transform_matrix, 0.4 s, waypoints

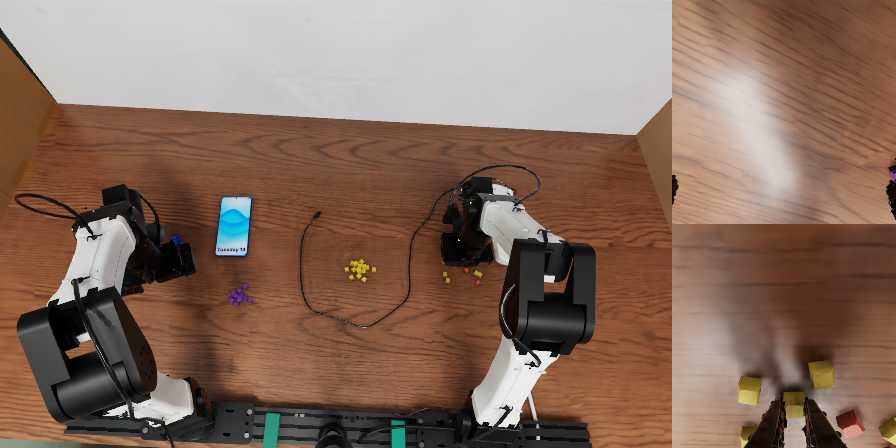R 351 -259 14, -1 -1 -100, 4 -100 1, 7. L 250 355 87, -1 -1 -100, 39 -92 0, 94. Camera -13 16 884, 46 0 -89, 5 -100 2
right matrix: 0.999 0.042 -0.015 0.351 0.042 -0.999 -0.007 -0.259 -0.015 0.006 -1.000 0.014; gripper: 0.007
left matrix: 0.922 0.387 -0.011 0.250 0.387 -0.922 -0.009 0.355 -0.014 0.003 -1.000 0.087; gripper: 0.094

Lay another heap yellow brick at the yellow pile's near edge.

right matrix: 0.999 0.042 -0.010 0.351 0.042 -0.999 -0.006 -0.259 -0.011 0.006 -1.000 0.054; gripper: 0.001
left matrix: 0.922 0.387 -0.010 0.250 0.387 -0.922 -0.007 0.355 -0.012 0.003 -1.000 0.086; gripper: 0.095
